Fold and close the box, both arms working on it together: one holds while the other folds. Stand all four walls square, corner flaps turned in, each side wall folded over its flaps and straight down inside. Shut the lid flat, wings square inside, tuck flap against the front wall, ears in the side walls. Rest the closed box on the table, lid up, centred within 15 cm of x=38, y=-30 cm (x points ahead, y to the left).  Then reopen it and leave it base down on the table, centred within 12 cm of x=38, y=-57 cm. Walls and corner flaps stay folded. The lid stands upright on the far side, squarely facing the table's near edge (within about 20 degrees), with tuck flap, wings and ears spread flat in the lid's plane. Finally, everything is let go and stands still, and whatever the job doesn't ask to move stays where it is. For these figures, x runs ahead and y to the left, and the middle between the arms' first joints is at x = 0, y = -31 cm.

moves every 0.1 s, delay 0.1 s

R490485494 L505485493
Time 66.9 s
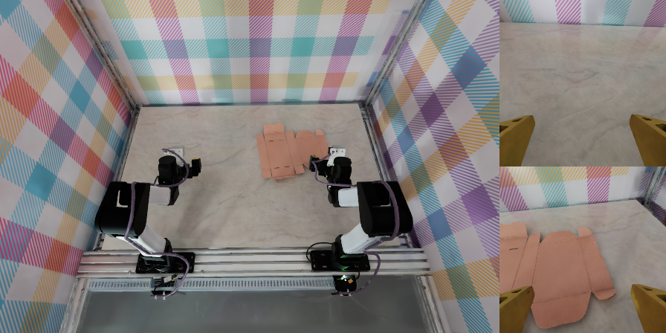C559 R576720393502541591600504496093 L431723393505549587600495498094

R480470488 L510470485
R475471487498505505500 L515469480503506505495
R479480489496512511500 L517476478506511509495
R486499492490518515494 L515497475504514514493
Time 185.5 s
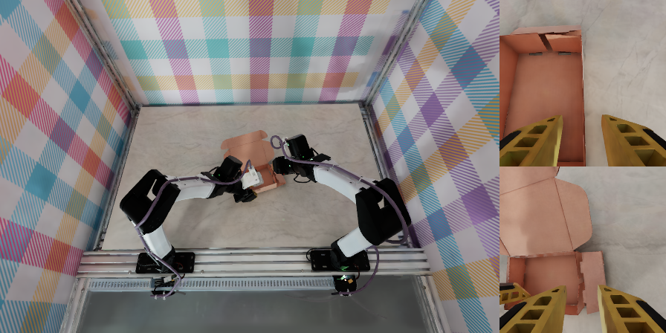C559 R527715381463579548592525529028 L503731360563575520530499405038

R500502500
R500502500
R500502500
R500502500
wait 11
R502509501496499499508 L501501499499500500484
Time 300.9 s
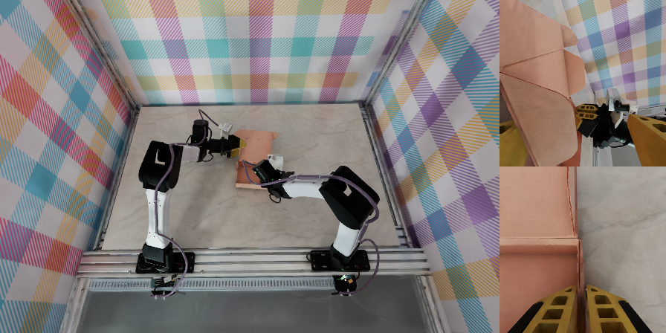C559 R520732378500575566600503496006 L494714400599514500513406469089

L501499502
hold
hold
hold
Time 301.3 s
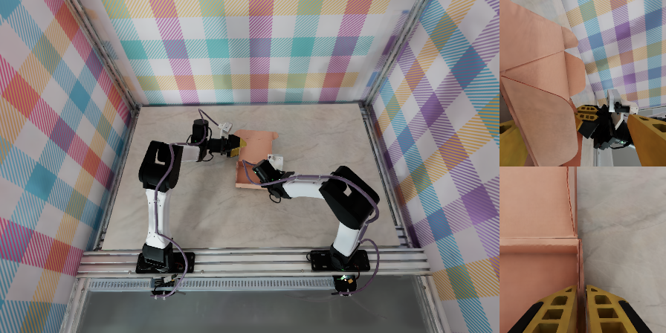C559 R520732378500575566600503496006 L494714400599514500514406468089

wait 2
L500499496507500499500
L499497492514501498500
L499497488520501498500
L499499484522501498500
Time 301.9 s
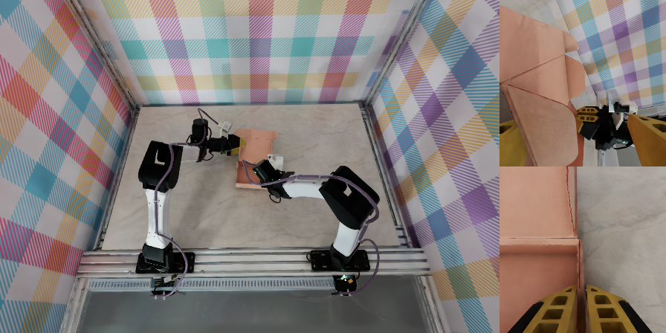C559 R520732378500575566600503496006 L494712400599513501512410458089

L499501483523501498500
L499503483524501498500
L500503482525502498500
L500503481526502498500
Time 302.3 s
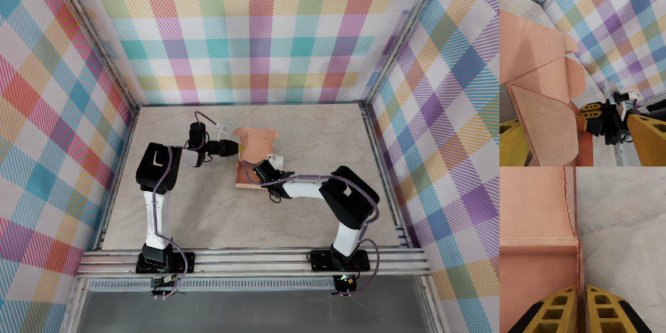C559 R520732378500575566600503496006 L493711397599510503510420441089

L501503485519501498500
L502504485517501499500
L502505486516501499500
L501507485515500500500
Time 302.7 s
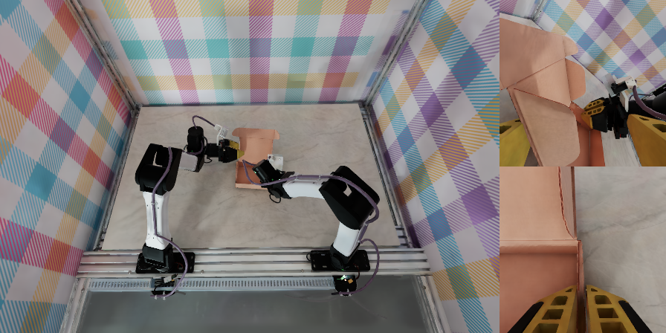C559 R520732378500575566600503496006 L492710394600508504508434425089

L501508485516500500500
L502508484516500500500
L502507484516500500500
L503507486510501500500
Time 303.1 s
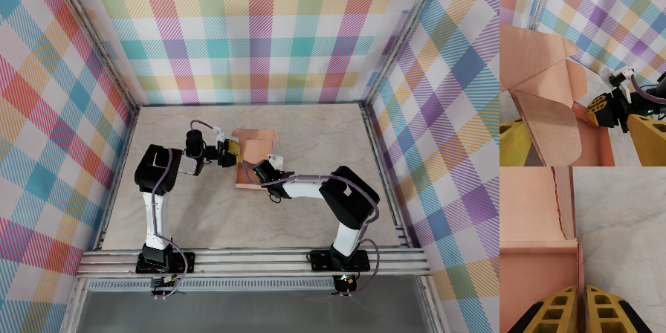C559 R520732378500575566600503496006 L491710391600506506508450414089

L504507489505501500500
R500500500500500500514 L504507491
R500500500500500500510 L504508490
R500500500500500500507 L504510490
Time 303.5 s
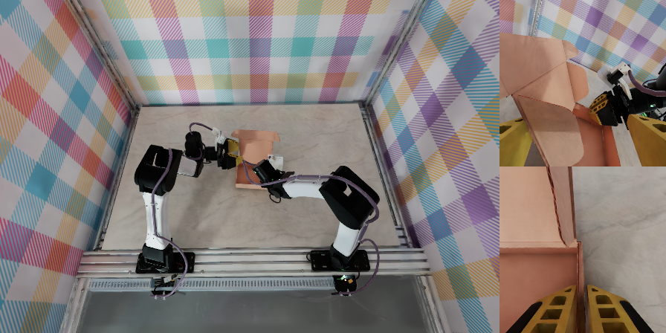C559 R520732378500575566600503496012 L491709391600505506508456411089

L504510490497501501500
L504509492497501501500
L502507495
L501505498
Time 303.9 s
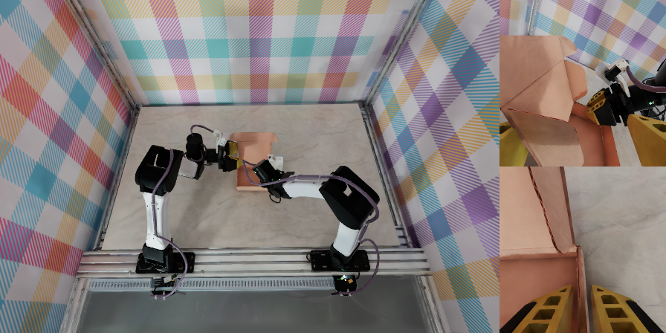C559 R520732378500576566600503496015 L492711389600505505507455411089

R500500500500500500513 L500504499
R500500500500500500513 L500503500
R500500500500500500508 L500503500
L500502500
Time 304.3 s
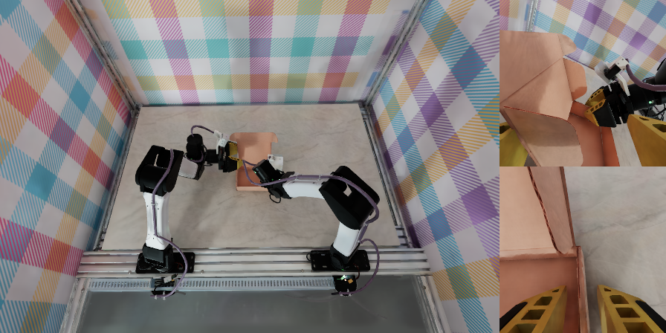C559 R520732378500576566600503496028 L492711389600506505507455411089

L500502500
L500502500
L500502500
L500502500
L500502500
L500502500
L500502500
L500502500
L500502500
L500502500
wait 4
R500495498
R500490496
R500485495
R498479494
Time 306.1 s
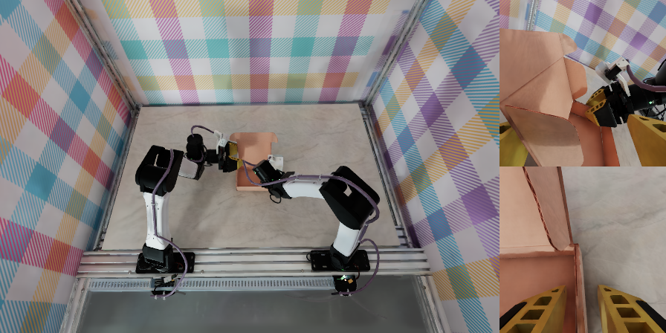C559 R521732377501576565600502496028 L492711389600506505507454411089

R496475491
R496473489
R497472487
R498471487502502501500
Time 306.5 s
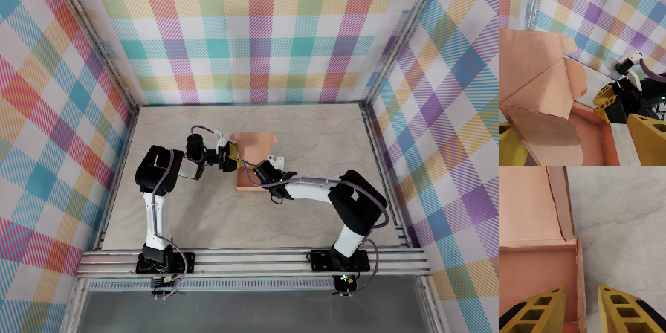C559 R521726373500577564600502498028 L492711389600506505507454411089

R509473488499501507496
R519476489496501513500
R527480488493500518492
R531488485489498519494
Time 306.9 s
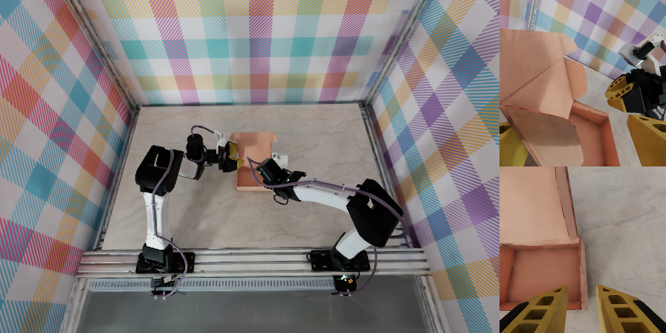C559 R523718371493576564599511498024 L492711389600506505507454411089

R518499486494489514495
R504505489501481510500
R494508493507475507500
R488501500513473508500
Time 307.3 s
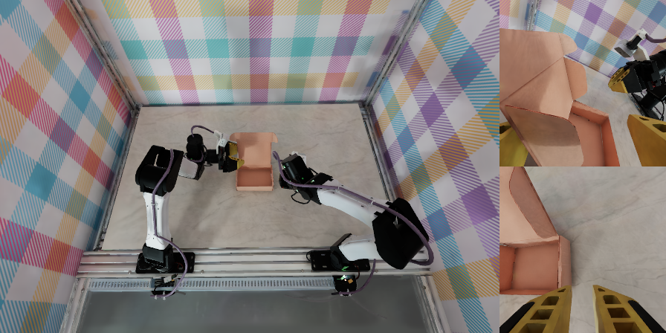C559 R533718367481579559597523501018 L492711389600506505507454411089

R486492507517473510500
R485486510520473511500
R484485510521472511495
R484484509522472511495
